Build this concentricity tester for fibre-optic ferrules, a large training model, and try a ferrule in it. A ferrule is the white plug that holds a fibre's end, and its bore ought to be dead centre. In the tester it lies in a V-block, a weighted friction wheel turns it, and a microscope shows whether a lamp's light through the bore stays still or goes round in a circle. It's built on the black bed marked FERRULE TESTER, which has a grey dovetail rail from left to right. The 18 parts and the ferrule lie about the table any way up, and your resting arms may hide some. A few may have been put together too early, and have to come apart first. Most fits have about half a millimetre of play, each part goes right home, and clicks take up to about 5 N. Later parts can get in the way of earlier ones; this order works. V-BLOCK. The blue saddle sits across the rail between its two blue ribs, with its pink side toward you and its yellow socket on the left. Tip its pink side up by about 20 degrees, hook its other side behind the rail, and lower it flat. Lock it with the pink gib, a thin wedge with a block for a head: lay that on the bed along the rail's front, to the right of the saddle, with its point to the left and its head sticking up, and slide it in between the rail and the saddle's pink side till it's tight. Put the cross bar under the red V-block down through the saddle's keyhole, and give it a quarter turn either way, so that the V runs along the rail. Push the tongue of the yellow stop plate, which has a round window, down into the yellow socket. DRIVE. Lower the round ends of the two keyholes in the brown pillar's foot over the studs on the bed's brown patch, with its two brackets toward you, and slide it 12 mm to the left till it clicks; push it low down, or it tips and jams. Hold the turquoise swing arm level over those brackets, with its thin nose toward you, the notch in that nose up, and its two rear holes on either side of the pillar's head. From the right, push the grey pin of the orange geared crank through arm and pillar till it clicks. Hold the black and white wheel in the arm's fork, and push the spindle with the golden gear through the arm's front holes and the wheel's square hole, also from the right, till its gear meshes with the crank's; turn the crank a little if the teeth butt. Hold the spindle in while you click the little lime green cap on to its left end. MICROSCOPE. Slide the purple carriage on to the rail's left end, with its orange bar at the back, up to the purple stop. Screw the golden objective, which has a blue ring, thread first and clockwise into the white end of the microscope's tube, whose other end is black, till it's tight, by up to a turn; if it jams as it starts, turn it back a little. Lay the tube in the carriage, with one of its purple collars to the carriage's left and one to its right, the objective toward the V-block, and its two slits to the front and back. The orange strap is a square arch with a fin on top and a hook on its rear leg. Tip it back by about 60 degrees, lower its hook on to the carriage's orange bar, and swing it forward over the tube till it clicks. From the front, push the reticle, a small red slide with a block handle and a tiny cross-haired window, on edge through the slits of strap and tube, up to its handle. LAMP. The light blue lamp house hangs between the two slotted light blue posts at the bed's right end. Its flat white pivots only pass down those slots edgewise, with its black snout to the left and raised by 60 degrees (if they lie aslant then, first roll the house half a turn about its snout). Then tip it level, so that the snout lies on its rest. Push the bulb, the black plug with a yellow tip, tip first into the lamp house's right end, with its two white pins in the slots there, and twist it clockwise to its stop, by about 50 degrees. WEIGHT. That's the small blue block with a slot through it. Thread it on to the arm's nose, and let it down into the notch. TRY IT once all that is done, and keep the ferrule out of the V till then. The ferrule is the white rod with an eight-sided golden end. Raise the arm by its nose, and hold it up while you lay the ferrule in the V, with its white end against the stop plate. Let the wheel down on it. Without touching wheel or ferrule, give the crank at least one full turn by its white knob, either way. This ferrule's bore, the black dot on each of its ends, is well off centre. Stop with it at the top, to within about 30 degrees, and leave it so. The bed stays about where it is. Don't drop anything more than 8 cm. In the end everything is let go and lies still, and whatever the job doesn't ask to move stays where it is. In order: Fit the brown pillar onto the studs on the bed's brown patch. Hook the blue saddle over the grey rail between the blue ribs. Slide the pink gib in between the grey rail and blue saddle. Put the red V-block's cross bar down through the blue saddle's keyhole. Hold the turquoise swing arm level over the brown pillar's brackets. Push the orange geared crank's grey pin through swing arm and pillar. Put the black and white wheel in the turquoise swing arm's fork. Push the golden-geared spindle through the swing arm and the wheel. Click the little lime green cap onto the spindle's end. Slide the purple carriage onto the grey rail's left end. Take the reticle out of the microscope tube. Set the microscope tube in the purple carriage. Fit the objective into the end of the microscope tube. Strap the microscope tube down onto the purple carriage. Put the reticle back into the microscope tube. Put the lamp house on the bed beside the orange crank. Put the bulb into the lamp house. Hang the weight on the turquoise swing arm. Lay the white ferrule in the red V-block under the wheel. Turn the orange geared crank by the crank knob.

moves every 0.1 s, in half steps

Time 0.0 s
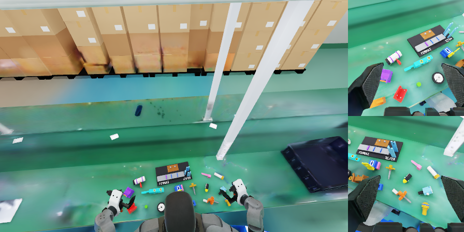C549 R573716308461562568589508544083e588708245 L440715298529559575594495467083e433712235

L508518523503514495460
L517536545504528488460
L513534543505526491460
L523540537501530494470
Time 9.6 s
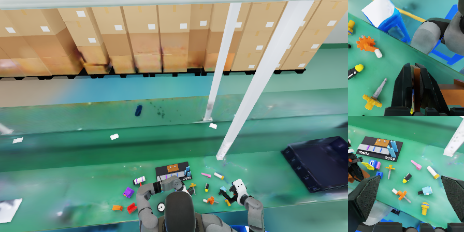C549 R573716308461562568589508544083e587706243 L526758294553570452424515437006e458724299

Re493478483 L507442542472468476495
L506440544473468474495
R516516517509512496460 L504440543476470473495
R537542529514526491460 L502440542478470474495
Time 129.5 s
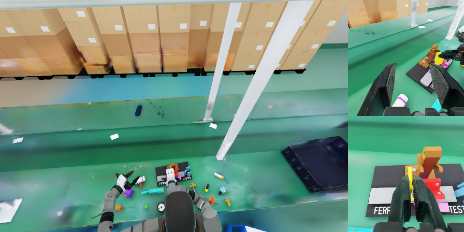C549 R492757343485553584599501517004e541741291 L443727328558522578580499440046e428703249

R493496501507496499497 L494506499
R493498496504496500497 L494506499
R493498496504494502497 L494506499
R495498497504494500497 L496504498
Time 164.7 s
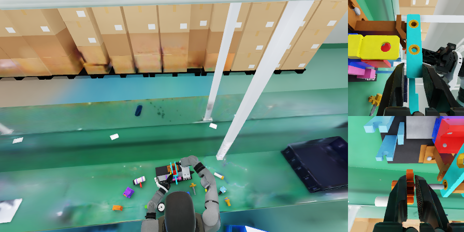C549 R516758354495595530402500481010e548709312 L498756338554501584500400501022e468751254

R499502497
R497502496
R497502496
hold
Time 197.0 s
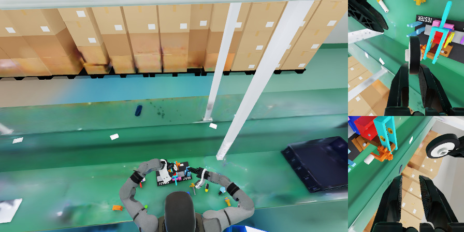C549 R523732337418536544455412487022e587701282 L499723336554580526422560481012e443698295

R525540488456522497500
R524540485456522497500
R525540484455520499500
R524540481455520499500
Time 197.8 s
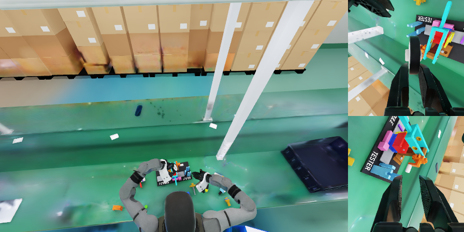C549 R531744331429559538456420541022e588699280 L499723336554580526422560481012e443698295

R525550484454520500500
R524556485455522499500
R527562487455522499500
R530568487456524497500
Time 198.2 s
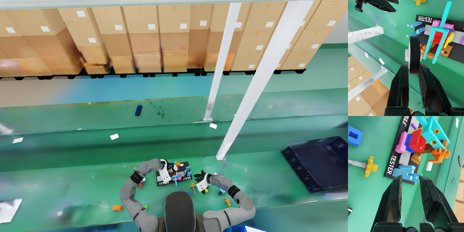C549 R534752329433567531462433564022e587702281 L499723336554580526422560481012e443698295

R532574488455524494500
R530576487459524492500
R528570486466520491500
R525560486473518490500
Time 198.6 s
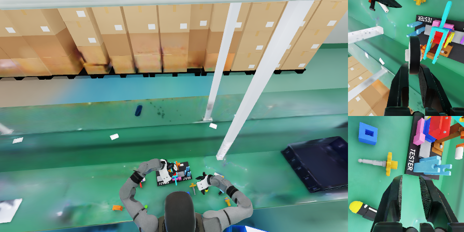C549 R539763328439576524470450581022e587706282 L499723336554580526422560481012e443698295

R517540489481510492500
R515534490485508494500
R513532489487508495500
R513532489487508495500
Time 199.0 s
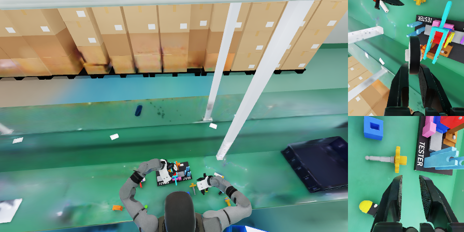C549 R541768327442579521473457586022e586708283 L499723336554580526422560481012e443698295

R511530488487506495500
R510526490489504494500
R508524489491504495500
R509522491493504496500
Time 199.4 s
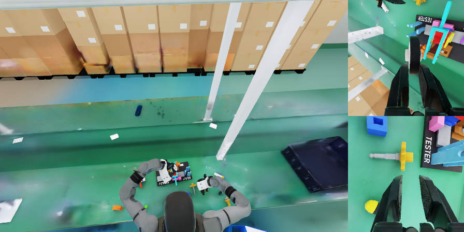C549 R542771326445581519474461589022e586709283 L499723336554580526422560481012e443698295

R507522490492504498500
R507522490490504497500
R506518489493502496500
R505512491495502497500
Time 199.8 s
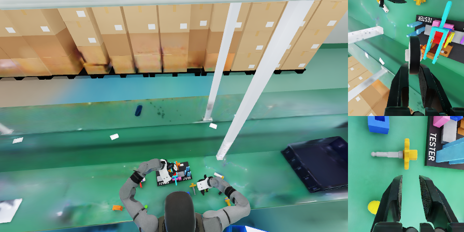C549 R542773326446582518476464590022e586710284 L499723336554580526422560481012e443698295

R504508493
R502508492
R502506492
R502506492
R501506494
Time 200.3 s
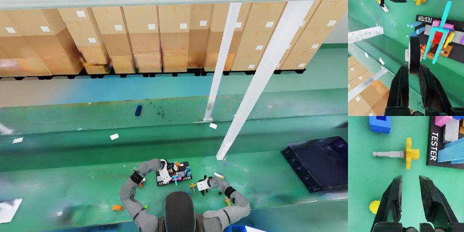C549 R543774325446582517475465590022e586710284 L499723336554580526422560481012e443698295

R502504496
hold
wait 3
R495508502498496508500
R491516504498494517500
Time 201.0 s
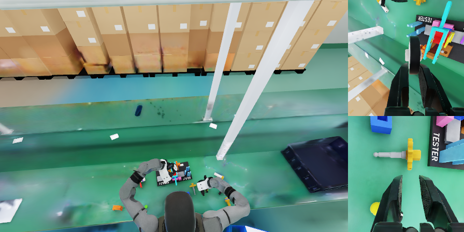C549 R542775325444581516476465591022e585712284 L499723336554580526422560481012e443698295

R490522506496492520500
R491524504497492523500
R489522503497496514500
R489520503499498506500
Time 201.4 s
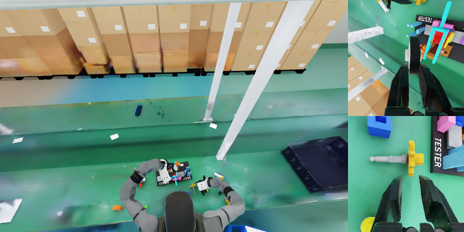C549 R540779326435575512477465591022e582718286 L499723336554580526422560481012e443698295

R489516503
R490510501
R492508502
R493508505
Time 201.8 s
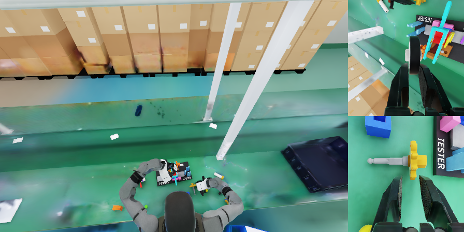C549 R538781326435575512476465591022e581720287 L499723336554580526422560481012e443698295

R489510503
R491510504
R491510504
R491508504
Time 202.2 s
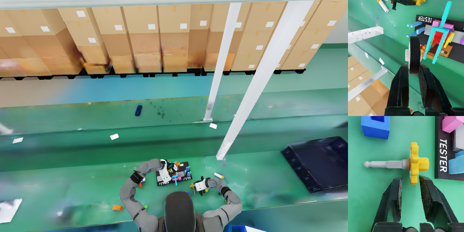C549 R537783326435575512476465591022e580721287 L499723336554580526422560481012e443698295

R495504504500500500479
R498502504500500500479
R499500502500500500491
R497500501500498500494
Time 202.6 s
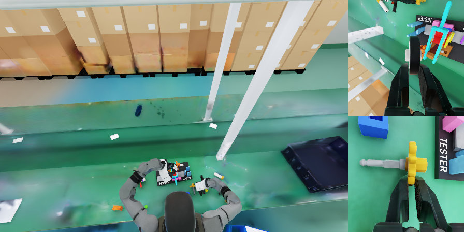C549 R537783326435575512477465591007e580722288 L499723336554580526422560481012e443698295

R497500501500498500494
R497500501500500500494
hold
hold
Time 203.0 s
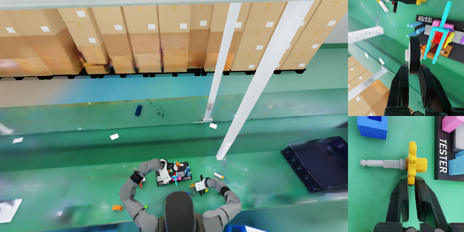C549 R536783326435575512476465591007e580722288 L499723336554580526422560481012e443698295

hold
hold
R501486498
R501474498
R500456500501502503494
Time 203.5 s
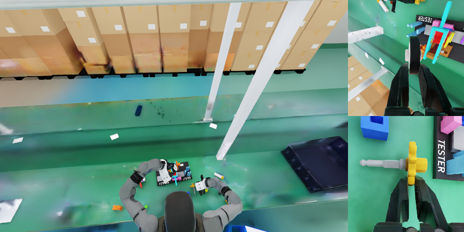C549 R537781326435575512476465591007e581720287 L499723336554580526422560481012e443698295

R499446502502506505494
R500444504507518513494
R500450504508530518494
R498458508509538521494
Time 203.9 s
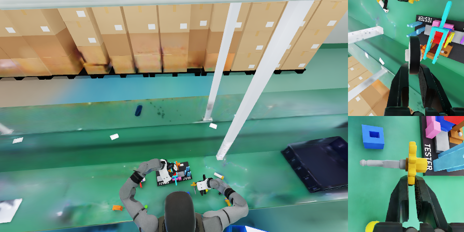C549 R538773326433571522489462592007e585714283 L499723336554580526422560481012e443698295

R498458512509540521494
R499464515507540520494
R501466514507542517494
R504472514505544516494
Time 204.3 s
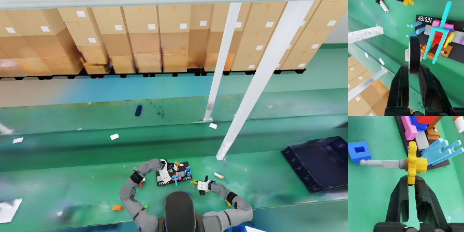C549 R538768327434563541515458589007e588710278 L499723336554580526422560481012e443698295

R508478511502544513494
R509484509499544511494
R511488508497544510494
R513494505496544507494
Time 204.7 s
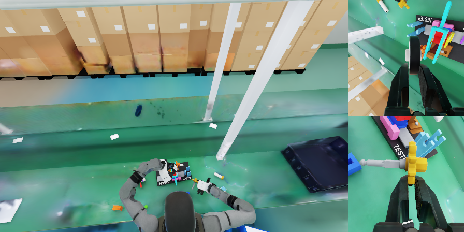C549 R540766329443559557541460582007e589708276 L499723336554580526422560481012e443698295

R515498501494544506494
R518504496492544502494
R519508494490544501494
R519512490489544499494
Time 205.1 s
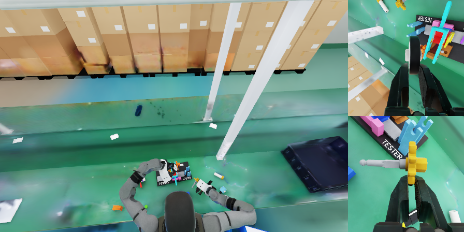C549 R543766329459561568561464570007e589708275 L499723336554580526422560481012e443698295

R518516487488544498494
R514520483486542497494
R513524484484542496494
R509536491482538491494
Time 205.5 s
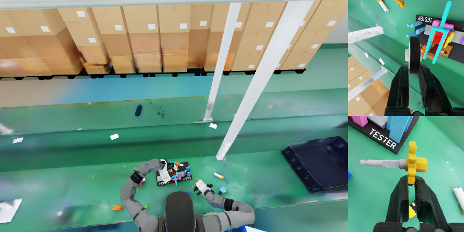C549 R545770327478567571577467555007e588711276 L499723336554580526422560481012e443698295

R506542501483534489494
R506536501488522489494
R511532501491514488494
R508528502492506489494
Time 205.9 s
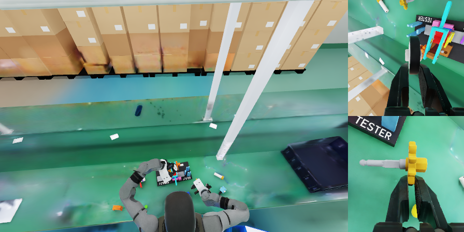C549 R545775328491573568582466547007e585718279 L499723336554580526422560481012e443698295

R501526503496504491494
R504520502496504491494
R502516501
R502514501
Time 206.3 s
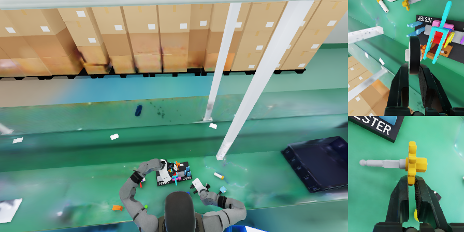C549 R546779328495575566581464546007e584721281 L499723336554580526422560481012e443698295

R501516498
R498514499
R498514499
R498510499
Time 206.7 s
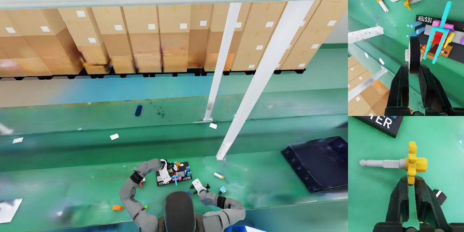C549 R546781328496575566581464546007e583723281 L499723336554580526422560481012e443698295

R498506499
hold
hold
hold
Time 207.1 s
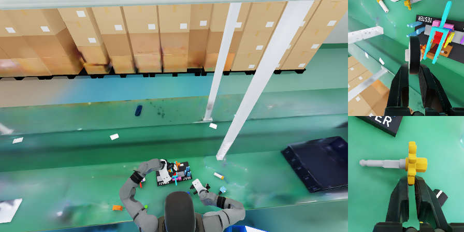C549 R546782328496575566581464546007e583723281 L499723336554580526422560481012e443698295

R497504501
R498508499
R500510500
R500512500
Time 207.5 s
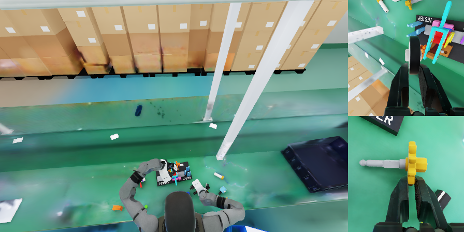C549 R546783328496575566581464546007e583724280 L499723336554580526422560481012e443698295

R500508500
R500504500
R500504496
R500504496
R500504496
R500504496
R500504496
R500504496
R500500500500500500494
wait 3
R500500500500500500515
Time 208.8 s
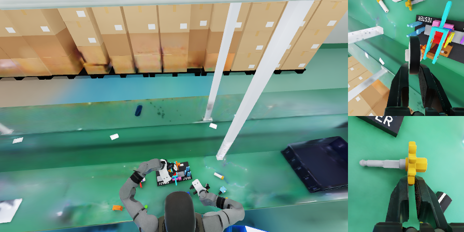C549 R545783328495574567581464546008e582724280 L499723336554580526422560481012e443698295

R500500500500500500515
R500500500500500500512
hold
hold
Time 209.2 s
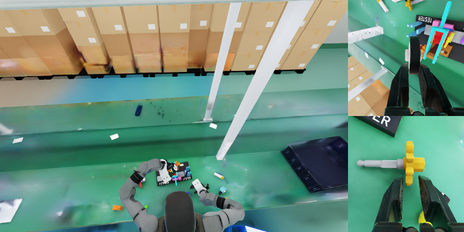C549 R546783329496574568582463545020e583724280 L499723336554580526422560481012e443698295

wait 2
R499490488
R500480479
R501470473
R502464479
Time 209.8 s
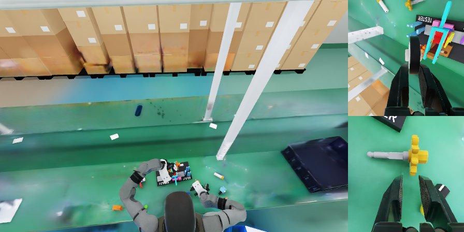C549 R546781324495575566581464547020e584722279 L499723336554580526422560481012e443698295

R501462480
R501462480
R501472489
R501484498
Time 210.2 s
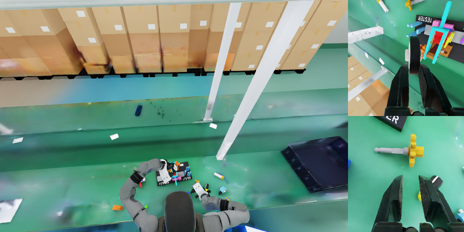C549 R546776321495575566581464547021e586719277 L499723336554580526422560481012e443698295

R500490504
R502492505
R502492505
R503494506
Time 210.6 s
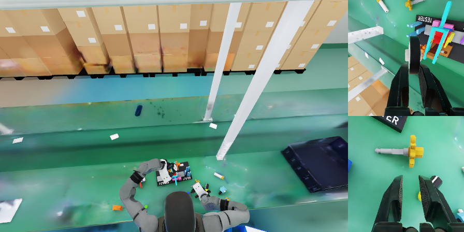C549 R546776321495575566581464547021e586719277 L499723336554580526422560481012e443698295

R502494505
R503496504
hold
hold
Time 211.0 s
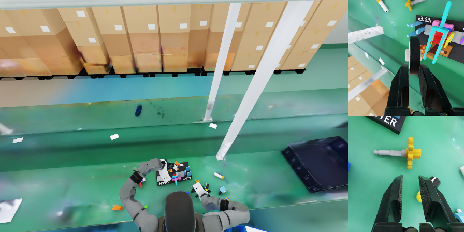C549 R546775321495574567581464546021e586718277 L499723336554580526422560481012e443698295

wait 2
R494472508507492504510
R488442514514484508510
R474416515518474512506
R460404515521468516500
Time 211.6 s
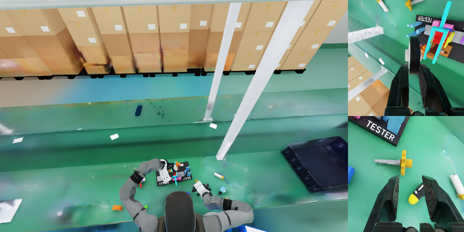C549 R545766323487569571578463550030e588710277 L499723336554580526422560481012e443698295

R450408516523462517500
R449416515523458517500
R453434525521456516500
R462448532520454513500
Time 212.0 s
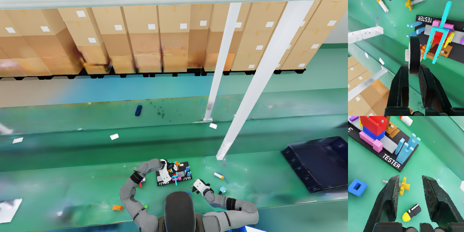C549 R537753326463559572568464564030e589700275 L499723336554580526422560481012e443698295

R478468541519454508500
R494482545520454501500
R508496540516454495500
R515506535515454490500
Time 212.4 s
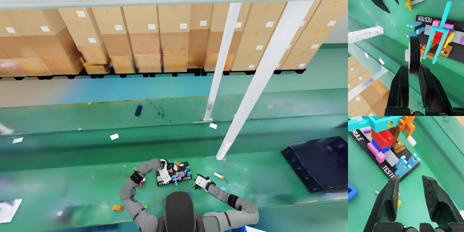C549 R536750332444552564549459577030e589700276 L499723336554580526422560481012e443698295

R521516525512454486500
R525522518509456482500
R529528509507456479500
R530532503504458475500
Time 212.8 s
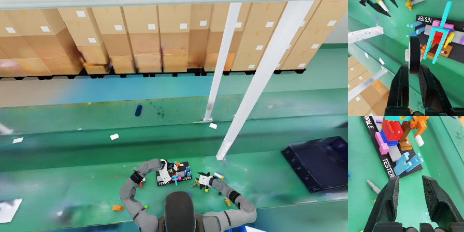C549 R539754334432555550523452585030e588704278 L499723336554580526422560481012e443698295

R531536496504460472500
R532536495500460470500
R533538493498462470500
R534538491497462471500
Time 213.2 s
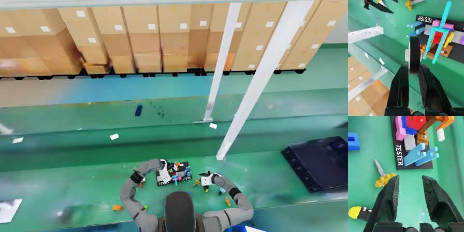C549 R543760333432566532493450587030e587708281 L499723336554580526422560481012e443698295

R533538490498464470500
R530534491497466471500
R523524494498478478500
R520520497497480480500
